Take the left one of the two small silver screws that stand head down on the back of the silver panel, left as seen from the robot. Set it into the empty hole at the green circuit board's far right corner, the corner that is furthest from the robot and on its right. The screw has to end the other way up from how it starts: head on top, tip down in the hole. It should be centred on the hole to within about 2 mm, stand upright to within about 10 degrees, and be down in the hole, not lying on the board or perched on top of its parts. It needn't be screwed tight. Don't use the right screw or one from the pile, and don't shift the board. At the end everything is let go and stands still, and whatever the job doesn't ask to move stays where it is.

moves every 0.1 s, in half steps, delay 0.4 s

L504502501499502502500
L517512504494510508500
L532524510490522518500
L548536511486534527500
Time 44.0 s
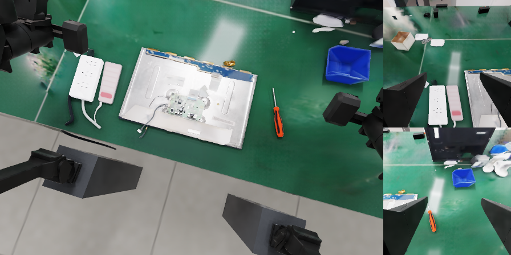C577 R597624295524566571595499469086 L426624345520565573596501472086

L562546512484542533500
L576558509481552538500
L586570506479560541500
L592580498478566543500
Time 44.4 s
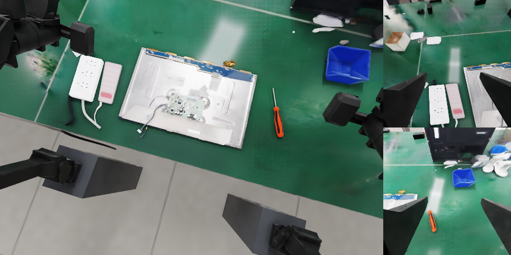C577 R597624295524566571595499469086 L429626346522569569594505466086

L596586489478572543500
L595590479479576541500
L592594469478576538500
L587592463478574536500
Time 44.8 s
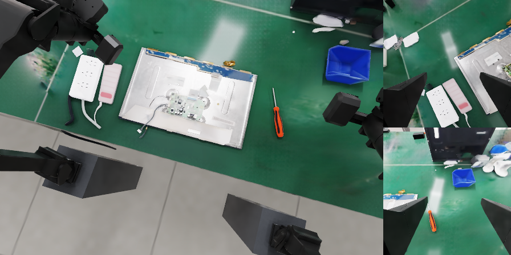C577 R597624295524566571595499469086 L444637348524583550573519434086

L577590456479572534500
L566582454479566530500
L555574456481558523500
L542560461485548519500
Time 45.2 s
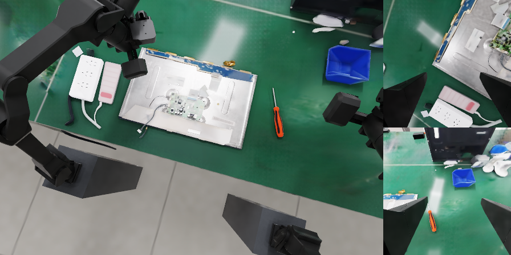C577 R597624295524566571595499469086 L462655345518595524524520405086

L529544469488536514500
L518526481494522508500
L506510492498508503500
hold
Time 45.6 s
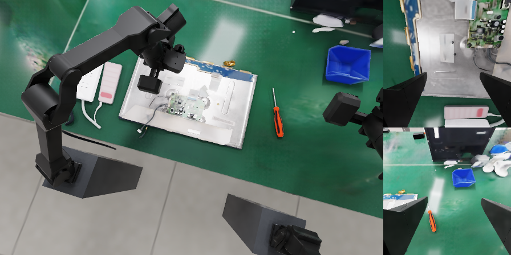C577 R597624295524566571595499469086 L477674335503600502471503404086

hold
hold
hold
L501508503500500500460
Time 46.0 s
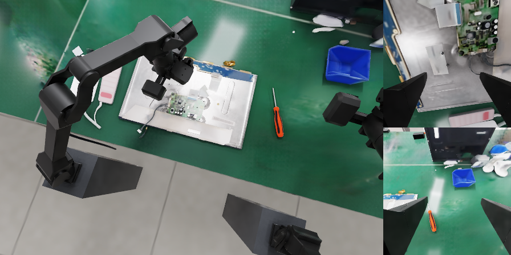C577 R597624295524566571595499469086 L480678332499600497459497409086

L501516506500500500460
L503518507500500500460
L501516506500500500464
L502514504500500500486
L502514504500500500494
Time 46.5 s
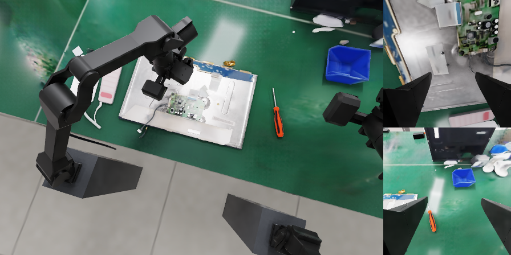C577 R597624295524566571595499469086 L480679332499600497459497409071

L502514504500500500505
L501512503
L501510503
L500510500
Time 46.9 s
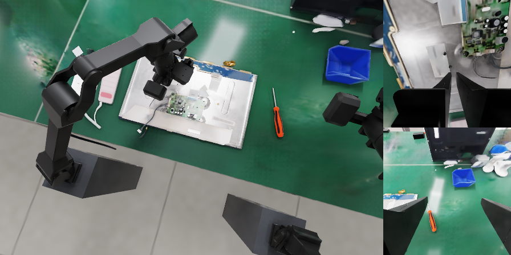C577 R597624295524566571595499469086 L480682333499600497459497409011

L500510500
L502508501
L502508501
L500510500
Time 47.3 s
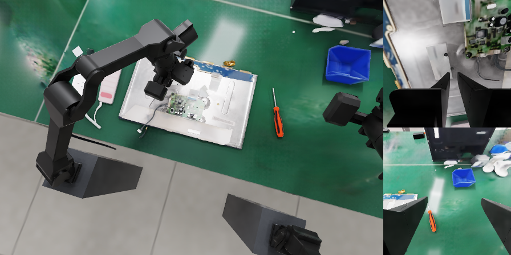C577 R597624295524566571595499469086 L480684333499600497459497409012

L500510500
L501510503
L501510503
L500510500
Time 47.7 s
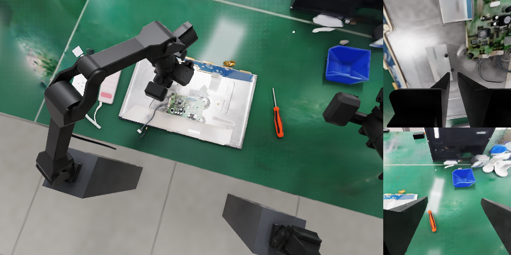C577 R597624295524566571595499469086 L480686333499600497459497409012

L500508500
hold
hold
hold
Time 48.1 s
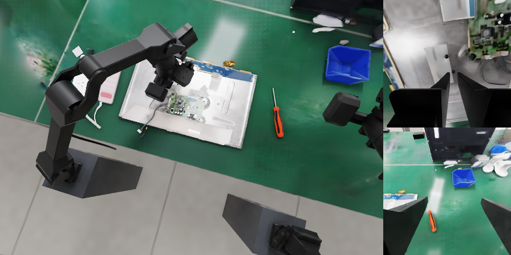C577 R597624295524566571595499469086 L480688334499600497459497409012

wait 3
L500500500500500500495
L500500500500500500495
L500500500500500500495
hold
hold
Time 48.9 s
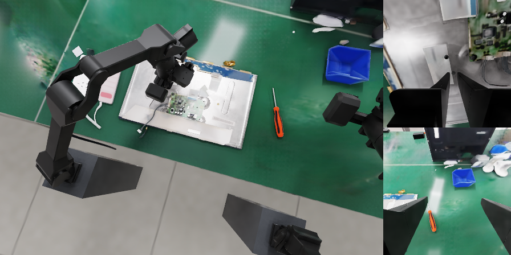C577 R597624295524566571595499469086 L480689334499600497459497409009

hold
hold
L500488500
L500476500
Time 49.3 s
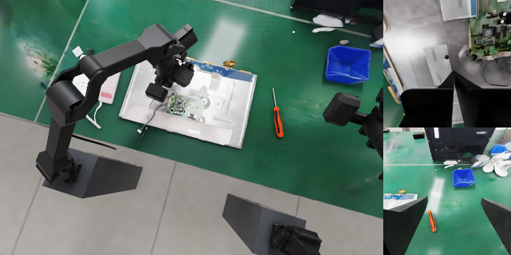C577 R597624295524566571595499469086 L480689334499600497459497409000

L500468500
L500468500
L500468500
L500470500
L500482500
L500494500
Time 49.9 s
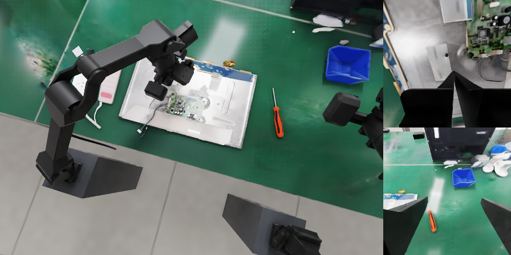C577 R597624295524566571595499469086 L480685334498600497459497409000

hold
hold
hold
hold
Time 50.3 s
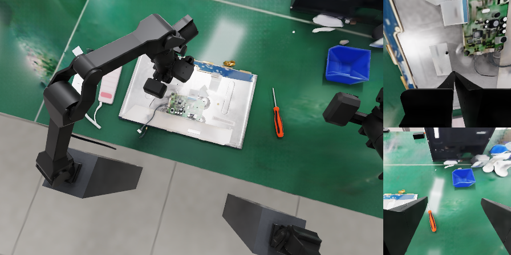C577 R597624295524566571595499469086 L481680334499600497459497409000

L501500498
L508498496502498497500
L517492493504498491500
L529490486507496486500
L536488479508494481500
L543484474508492479500
L548478470508492474500
L552472463511492471500
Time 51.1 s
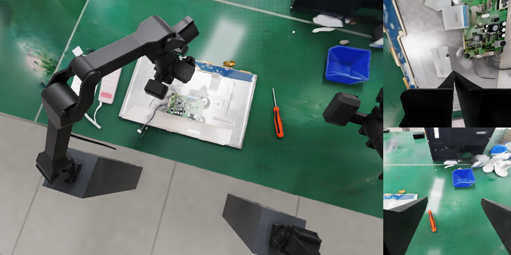C577 R597624295524566571595499469086 L482680333501600499460499408000

L555468456510492465500
L555464448507492461500
L554460440504492459500
L550456432501494457500
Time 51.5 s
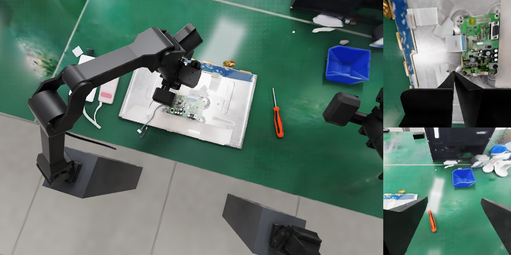C577 R597624295524566571595499469086 L491676328517598507466512407000

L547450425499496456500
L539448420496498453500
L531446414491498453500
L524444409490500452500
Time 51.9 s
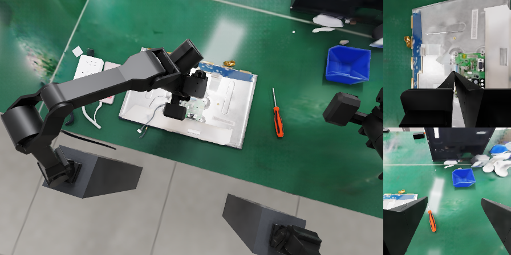C577 R597624295524566571595499469086 L502669317542590513476525406000

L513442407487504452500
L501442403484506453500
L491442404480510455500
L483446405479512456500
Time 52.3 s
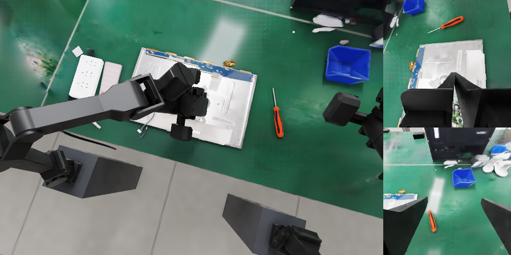C577 R597624295524566571595499469086 L509661303565575513486528405000

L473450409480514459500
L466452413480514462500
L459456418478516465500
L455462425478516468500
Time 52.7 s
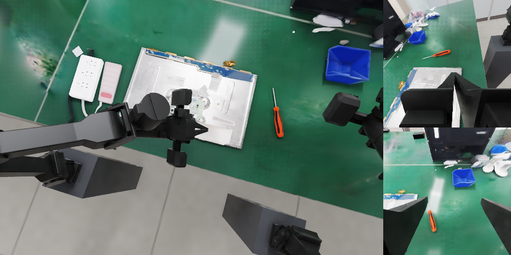C577 R597624295524566571595499469086 L511649284586551504492522403000

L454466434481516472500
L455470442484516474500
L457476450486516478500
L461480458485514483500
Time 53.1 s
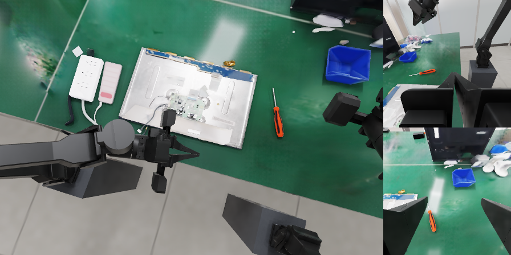C577 R597624295524566571595499469086 L504639265597522488486510402000

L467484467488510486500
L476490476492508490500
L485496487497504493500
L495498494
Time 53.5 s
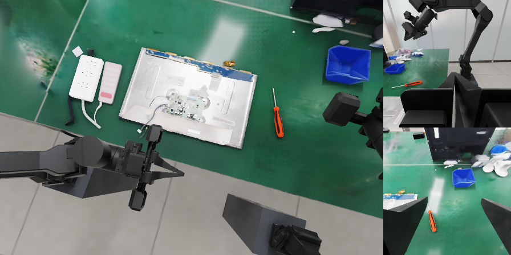C577 R597624295524566571595499469086 L496633254597504477477502403000

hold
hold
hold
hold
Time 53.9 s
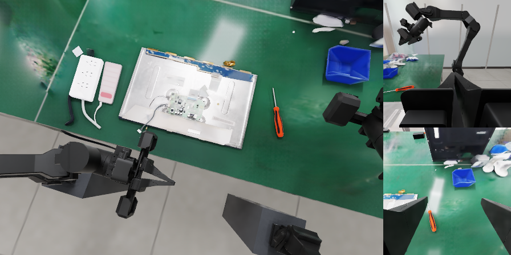C577 R597624295524566571595499469086 L492632250596497473473499404000

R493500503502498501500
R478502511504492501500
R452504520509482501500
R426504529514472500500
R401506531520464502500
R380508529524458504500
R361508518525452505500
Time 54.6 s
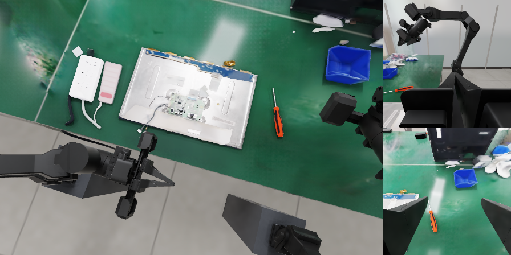C577 R594625297521565573596499473086 L491631249596496472472499404000

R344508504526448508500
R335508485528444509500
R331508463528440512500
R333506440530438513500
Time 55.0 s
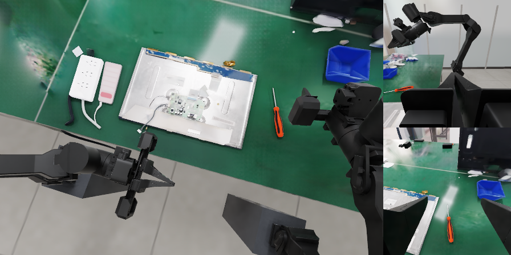C577 R577626302504556583600502494086 L491631249596496472472499404000

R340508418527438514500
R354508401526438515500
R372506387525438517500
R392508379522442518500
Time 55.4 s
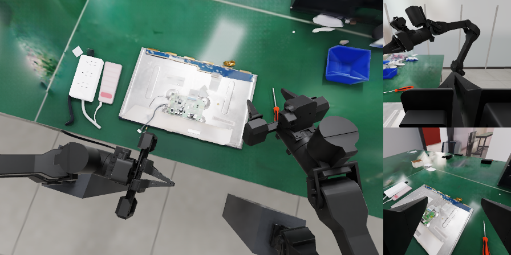C577 R539628299462536585592506538086 L491631249596496472472499404000

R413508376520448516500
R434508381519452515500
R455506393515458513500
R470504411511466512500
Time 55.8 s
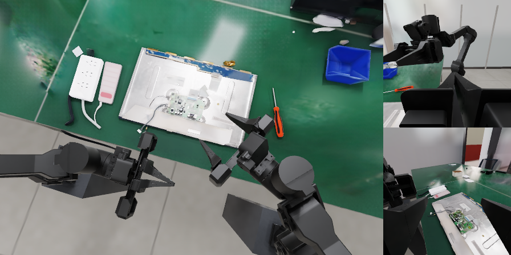C577 R510630279426516565567505574086 L491632249596496472472499404000

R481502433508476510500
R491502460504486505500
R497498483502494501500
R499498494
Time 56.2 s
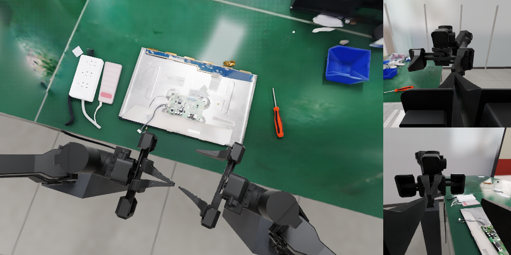C577 R498631258409503542542501591086 L491631249596496472472499404000

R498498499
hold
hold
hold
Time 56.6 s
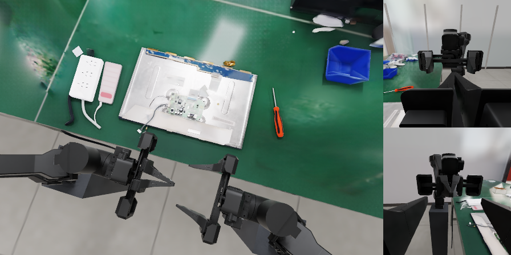C577 R495631249405498532532500595086 L491631249596496472472499404000

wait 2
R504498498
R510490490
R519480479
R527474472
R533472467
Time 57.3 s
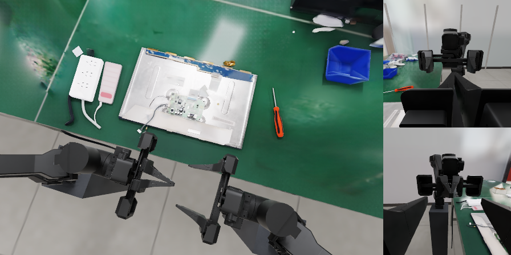C577 R495631249405498532532500595086 L491632249596496472472499404000

R537476465
R536480466
R529488472
R520492482
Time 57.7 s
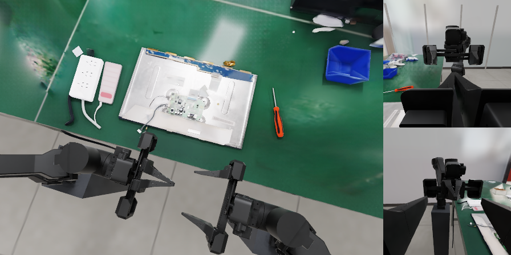C577 R499627245405498531531500595086 L491632249596496472472499404000

R508498491
hold
hold
hold
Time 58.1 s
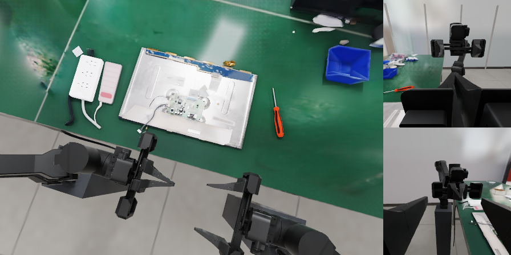C577 R506623238405498531531500595086 L491631249596496472472499404000

hold
hold
L505504506498498503500
L523516526493490514500
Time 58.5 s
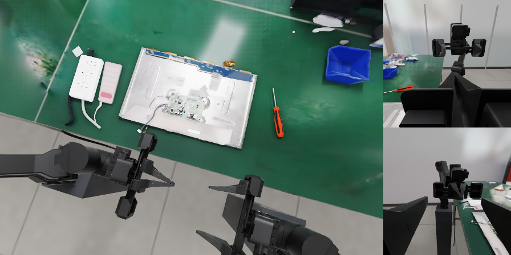C577 R506623238405497531531500595086 L491631249596496472472499404000

L545532548486478527500
L560550571481464538500
L565568592476454544500
L564582611476446549500
L555598621478440553500
L537608626481436555500
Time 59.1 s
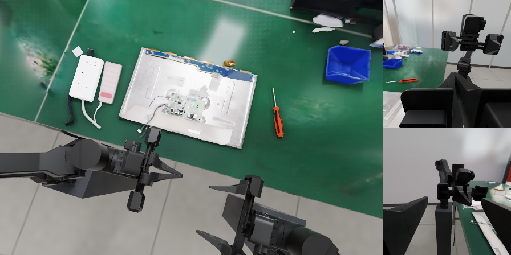C577 R506623238405497531531500595086 L497636256598507482483490402000

L518610625485436553500
L502604620489436551500
L487596610492440546500
L477582593499448540500
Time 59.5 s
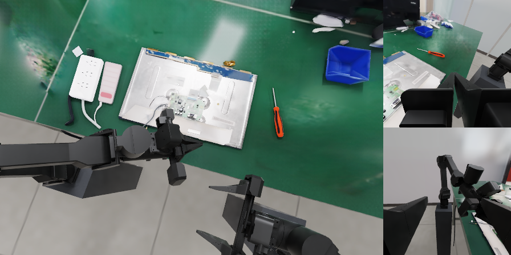C577 R506623238405497531531500595086 L508653277590541516527477407000

L474564577502456533500
L477546554502468526500
L484526533501482516500
L495510514501494506500
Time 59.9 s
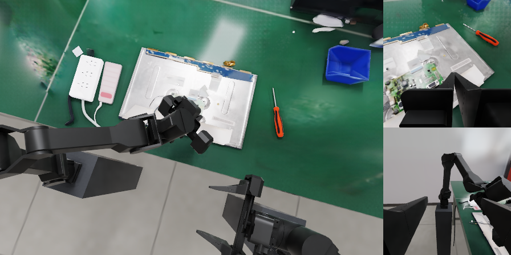C577 R506623238405497531531500595086 L508673300557569545570488429000

L501504503
hold
hold
hold
